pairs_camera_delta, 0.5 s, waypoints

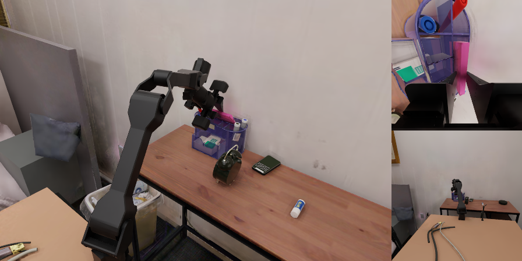R 90 -63 1032, 53 39 75, 45 -88 15, 15. Camera 604, 2 -86 -51

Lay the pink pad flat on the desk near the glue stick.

position x=-19 y=-24 z=-46 grip=-4
